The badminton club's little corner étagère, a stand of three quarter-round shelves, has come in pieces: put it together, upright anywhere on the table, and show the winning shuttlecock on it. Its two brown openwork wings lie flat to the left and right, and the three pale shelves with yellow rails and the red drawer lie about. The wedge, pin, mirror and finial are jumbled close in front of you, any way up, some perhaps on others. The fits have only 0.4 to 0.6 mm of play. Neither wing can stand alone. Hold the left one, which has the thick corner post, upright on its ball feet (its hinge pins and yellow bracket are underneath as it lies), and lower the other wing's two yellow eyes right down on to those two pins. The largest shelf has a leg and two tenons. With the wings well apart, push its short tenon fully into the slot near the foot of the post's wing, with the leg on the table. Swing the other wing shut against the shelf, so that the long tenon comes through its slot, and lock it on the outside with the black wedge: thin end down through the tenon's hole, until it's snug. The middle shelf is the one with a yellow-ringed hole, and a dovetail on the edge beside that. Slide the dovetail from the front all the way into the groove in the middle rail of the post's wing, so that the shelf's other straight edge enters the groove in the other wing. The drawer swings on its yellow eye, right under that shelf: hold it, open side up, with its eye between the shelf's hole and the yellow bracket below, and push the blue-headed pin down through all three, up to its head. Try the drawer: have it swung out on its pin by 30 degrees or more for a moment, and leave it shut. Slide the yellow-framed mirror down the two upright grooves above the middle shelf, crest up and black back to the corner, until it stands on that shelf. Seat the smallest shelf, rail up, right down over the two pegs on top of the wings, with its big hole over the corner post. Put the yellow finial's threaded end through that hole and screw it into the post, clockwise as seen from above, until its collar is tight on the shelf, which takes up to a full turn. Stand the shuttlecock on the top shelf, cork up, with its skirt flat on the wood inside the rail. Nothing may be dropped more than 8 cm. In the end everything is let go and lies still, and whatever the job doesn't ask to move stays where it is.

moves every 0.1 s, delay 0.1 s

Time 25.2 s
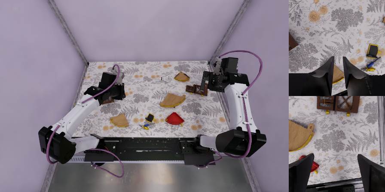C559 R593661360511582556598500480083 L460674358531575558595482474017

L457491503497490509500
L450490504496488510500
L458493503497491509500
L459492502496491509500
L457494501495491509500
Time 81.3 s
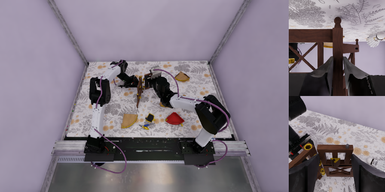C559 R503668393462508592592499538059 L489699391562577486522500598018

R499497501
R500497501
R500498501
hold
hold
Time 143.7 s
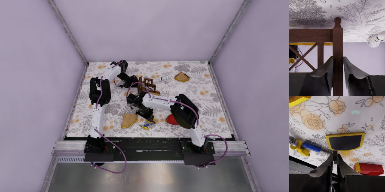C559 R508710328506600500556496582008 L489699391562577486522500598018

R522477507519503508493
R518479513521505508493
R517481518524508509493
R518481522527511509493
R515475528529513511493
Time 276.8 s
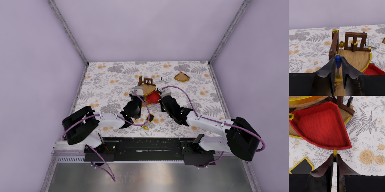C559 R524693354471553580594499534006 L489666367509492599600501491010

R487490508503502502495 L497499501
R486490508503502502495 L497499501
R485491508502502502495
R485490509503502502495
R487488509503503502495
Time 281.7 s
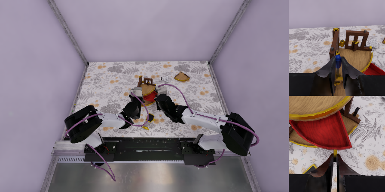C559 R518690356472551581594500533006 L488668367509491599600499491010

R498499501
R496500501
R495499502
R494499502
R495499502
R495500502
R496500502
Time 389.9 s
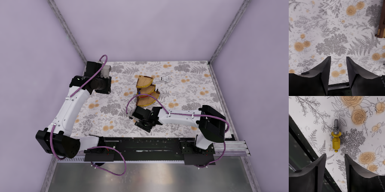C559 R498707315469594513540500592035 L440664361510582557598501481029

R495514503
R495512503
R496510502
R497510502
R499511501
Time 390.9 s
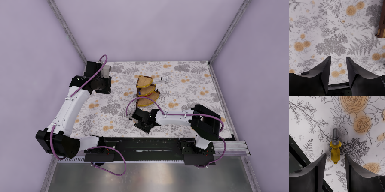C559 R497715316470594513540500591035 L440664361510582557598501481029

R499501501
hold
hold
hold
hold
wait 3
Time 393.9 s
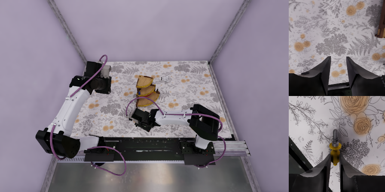C559 R497715316470594513540500591015 L440664361510582557598501481029

R500500500500500500486
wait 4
R502495499
R504490498499500498490
R505484498
R505478498
R505474497499503499490
R506471496499505499490
R505472496499510500490
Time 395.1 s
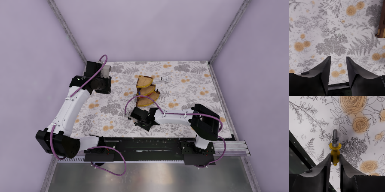C559 R496711316472595513541500591015 L440664361510582557598501481029

R504476497499515500490
R506482497499521499490
R508485496499525498490
R508486496499528497490
R507486495499529497490
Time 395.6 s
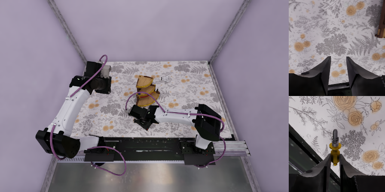C559 R496705316474595516559502581015 L440664361510582557598501481029

R506486496499530497490
R506489496499531497490
R507493496499531496490
R508497496499531495490
R508501497499531495490
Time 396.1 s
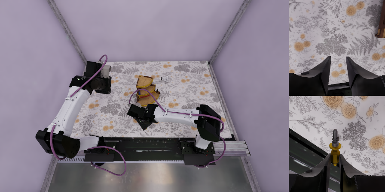C559 R495701315479595521580504560016 L440664361510582557598501481029

R508504497500531495490
R507507498501528496490
R505508499501526496490
R505512500502522497490
R504514502503520497490
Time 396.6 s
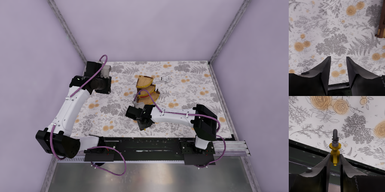C559 R494702314488596524595504530016 L440664361510582557598501481029

R505517501503517497490
R506519501503515497490
R506520501503513497490
R508521501503511496490
R509521500503507495490
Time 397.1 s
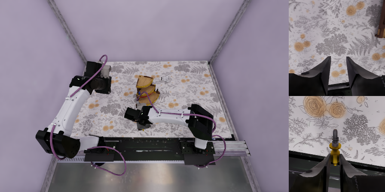C559 R492707315492596527599504514016 L440664361510582557598501481029

R510521499503504495490
R511517499503503496490
R512516499502502496490
R512515499502502495490
R511513499502501495490
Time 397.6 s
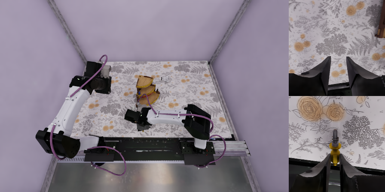C559 R492711315493596527599504512016 L440664361510582557598501481029

R512514499502501495490
R513515498502501495490
R514513498502501495490
R513511498502501495490
R512509499502501495490
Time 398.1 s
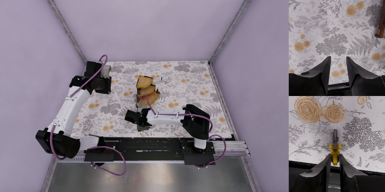C559 R492713315493596527599504511016 L440664361510582557598501481029

R512509499502501495490
R513509499502501494490
R513508499502501494490
R512507498502501495490
R510505498501501496490
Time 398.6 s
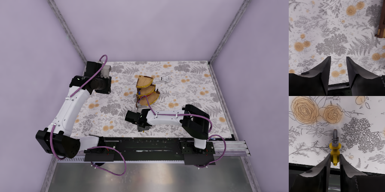C559 R494714315495596528599502511016 L440664361510582557598501481029

R507502499
R503499500
R503499500
hold
hold
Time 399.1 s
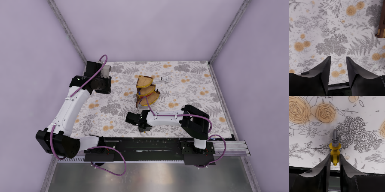C559 R495715314498596529599499510016 L440664361510582557598501481029

R500499500500500500514
R500499500500500500514
R500499500500500500513
hold
hold
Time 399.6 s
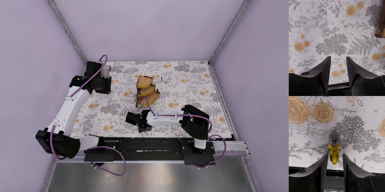C559 R496715314498596529599498510028 L440664361510582557598501481029

R498499501
R498499501
R498499501
R498499501
R498499501
R498499501
R498499501
R498499500
R498499500
R498499500
R498499501
R498499501
R498499501
R498499500
R498499501
R498499501
R498499501
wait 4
R502495498
R504489496499500498500
R505483495
R505477494
R507476492500496498508
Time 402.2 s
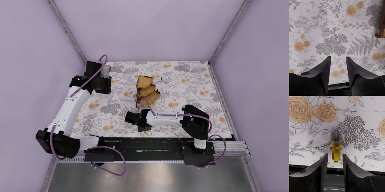C559 R495712314498596529599499510028 L440664361510582557598501481029

R508475491500493497508
R509477492500487496506
R509479494500483495500
R512482495500479493500
R514483494500476492500
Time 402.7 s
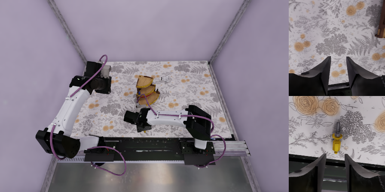C559 R495707313498596529598496520036 L440664361510582557598501481029

R514481493500472491500
R513479493500470491500
R513479493500469491500
R513480494500468491500
R513481494500468491500
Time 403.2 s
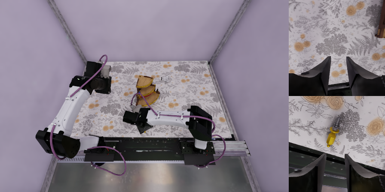C559 R498703312498596529587487548036 L440664361510582557598501481029

R512482494500468490500
R510483494500468491500
R509484495500468491500
R509487495500468491500
R507488496500468491500
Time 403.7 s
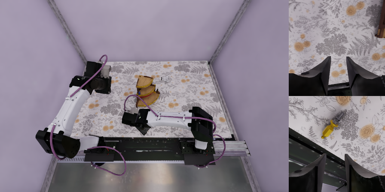C559 R500700312498596528564479574036 L440664361510582557598501481029

R505489496500468492500
R504491496500468492500
R503493497500468492500
R502495497500468492500
R501496497500468492500
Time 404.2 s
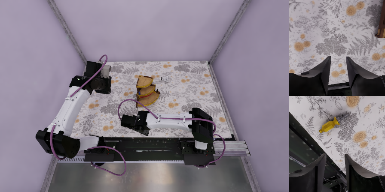C559 R500699311498596528534474591036 L440664361510582557598501481029

R500498497500468492500
R499499497500468491500
R499500497500469491500
R499502497500469491500
R498503497500468491500
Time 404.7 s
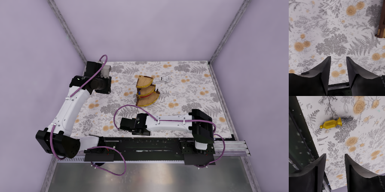C559 R500698311497596528500472596036 L440664361510582557598501481029

R498505497500468491500
R499507497499468491500
R500508497499468490500
R502510496499468489500
R503511495499468489500
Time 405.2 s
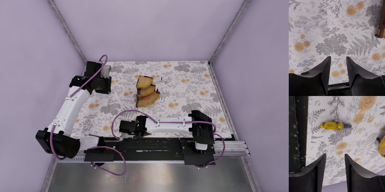C559 R497697312495596528466472590036 L440664361510582557598501481029

R503511494499468488500
R503511495499468489500
R502510495499468489500
R503511495499468489500
R502510494499468489500
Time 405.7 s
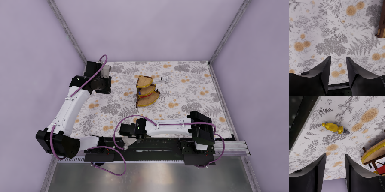C559 R497699312496596527436476573036 L440664361510582557598501481029

R502509494499468489500
R502509494498468489500
R503508494498468489500
R503508494498468489500
R503508493498468490500
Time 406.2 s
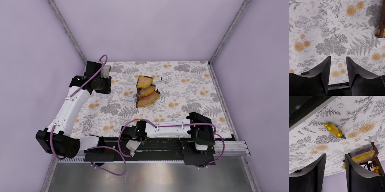C559 R496701312497596527413484547036 L440664361510582557598501481029

R502507492498467490500
R502507492498468491500
R502505491498468491500
R503503492497471492500
R503502492497473493500
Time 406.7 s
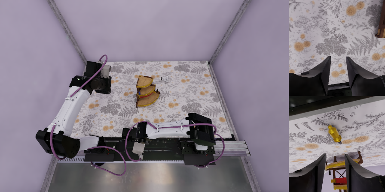C559 R495703312499596527402494516036 L440664361510582557598501481029

R504502492497477494500
R505503492497480494500
R505504492497484495500
R504504493497486496500
R506507493497489497500
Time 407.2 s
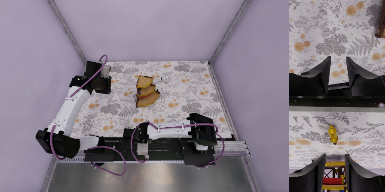C559 R494703312498596527400499497036 L440664361510582557598501481029

R507509494496492497500
R508511494496495498500
R507511495496496498500
R508512495496497498500
R508510495496497498500
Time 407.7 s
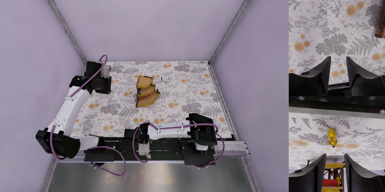C559 R494705312497596527400499492036 L440664361510582557598501481029

R508509495496497497500
R509508495496498497500
R509508495496498497500
R509508494496498497500
R509508494496498497500
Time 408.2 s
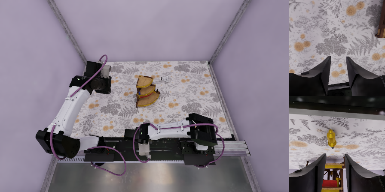C559 R494706312497596527400499491036 L440664361510582557598501481029

R508506495496498497500
R505503496497499498500
R503500498
R502499499
R502498500
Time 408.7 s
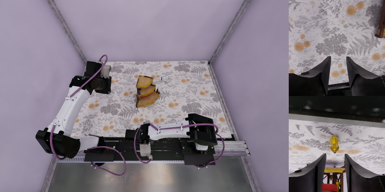C559 R495708310498597524401501489036 L440664361510582557598501481029

R501498501
R501498501
R501498501
R501498501
hold
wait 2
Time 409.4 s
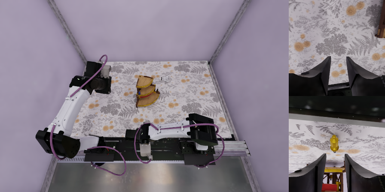C559 R495708310498597524401501489036 L440664361510582557598501481029

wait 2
R499507502
R497513503500500502500
R497517504
R496515503
R494513503
R494513503
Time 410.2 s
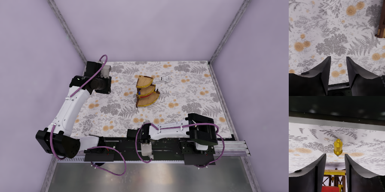C559 R496710311498597524400500490036 L440664361510582557598501481029

R497516503499499500500
R498516502
R498517502
R498519501499499498500
R499519500
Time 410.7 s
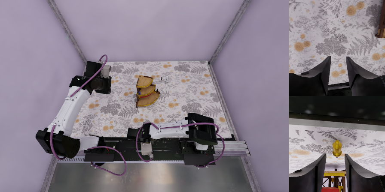C559 R496712312497597524401499490036 L440664361510582557598501481029

R498517500
R498514500
R498512500
R499512500
R499512500
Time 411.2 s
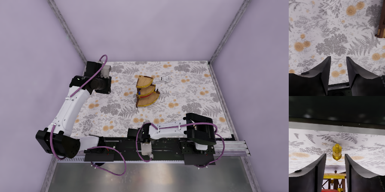C559 R496713312497597524401500490036 L440664361510582557598501481029

R500511500
R499507500
R499502500
hold
hold
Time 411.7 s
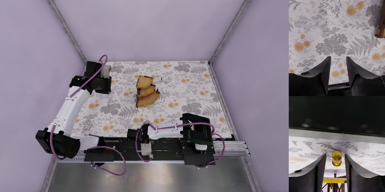C559 R496716312499597523401501489036 L440664361510582557598501481029

hold
hold
R500499500500501500464
R500499500500501500464
R500499500500501500476
R500499500501501500485
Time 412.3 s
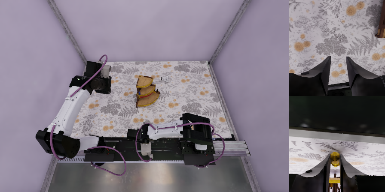C559 R496716312499597523401501489016 L440664361510582557598501481029

R500499500501500500485
R500499500501500500485
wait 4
R502495500500500499490
R504490499
R504483499499501499490
R503476500
R499469504495505504490
R494464506491507508490
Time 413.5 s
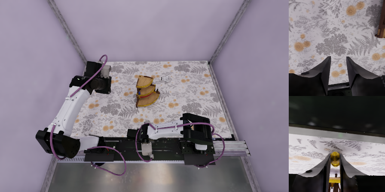C559 R497714312502597522401504489016 L440664361510582557598501481029

R492458512487512512490
R493455516485515514490
R493453517483516515490
R493452515482516516490
R493451514481516517490
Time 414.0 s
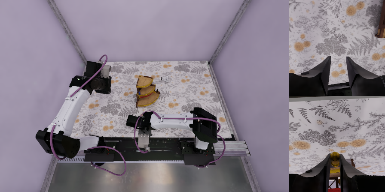C559 R495702320491599508401490508016 L440664361510582557598501481029

R492450514481517517490
R492450513481517517490
R491449513481517517490
R492449512481516518490
R492450512480516517490
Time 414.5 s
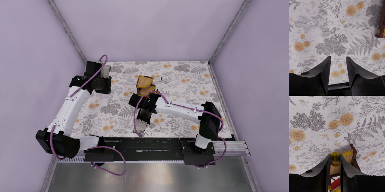C559 R493686329473596494409476533016 L440664361510582557598501481029

R492451512480516517490
R490452512479516517490
R490457512478516517490 L500499503501499500500
R490461512477516516490 L500497506503498499500
R491467508480514514490 L506496506507498498500
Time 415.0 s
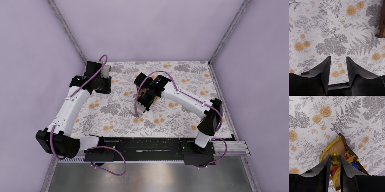C559 R491669339452587485424468557016 L440663361510582557598501481029

R490470505482511512490 L513495505511499497500
R491473501485509511490 L518496503514499496500
R490474502486508511490 L520495500516499496500
R491469509484511513490 L525492500521498495500
R490461515483513515490 L531492500525498494500
